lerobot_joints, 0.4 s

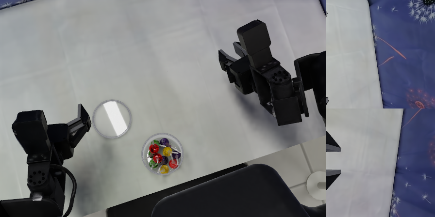R joints 7 -18 -7 -144 -86 85 -63, 358 -179 209, 68 12 -73, 18 -98 0, 29. L joints 22 13 9 -161 24 79 4, 358 213 234, 81 -15 -57, -19 -98 0, 107. Camera 145 46 1106, 16 -5 -99, -31 -95 0
{"right_j1.pos": 6.7, "right_j2.pos": -18.4, "right_j3.pos": -6.6, "right_j4.pos": -144.1, "right_j5.pos": -85.8, "right_j6.pos": 85.4, "right_j7.pos": -63.0, "right_grip.pos": 27, "left_j1.pos": 21.6, "left_j2.pos": 12.6, "left_j3.pos": 9.5, "left_j4.pos": -161.1, "left_j5.pos": 24.2, "left_j6.pos": 78.7, "left_j7.pos": 4.3, "left_grip.pos": 100}

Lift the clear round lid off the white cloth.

{"right_j1.pos": -8.2, "right_j2.pos": -29.5, "right_j3.pos": 19.4, "right_j4.pos": -128.3, "right_j5.pos": -110.1, "right_j6.pos": 66.0, "right_j7.pos": -90.1, "right_grip.pos": 26, "left_j1.pos": 21.6, "left_j2.pos": 12.6, "left_j3.pos": 9.5, "left_j4.pos": -161.1, "left_j5.pos": 24.2, "left_j6.pos": 78.7, "left_j7.pos": 4.3, "left_grip.pos": 100}
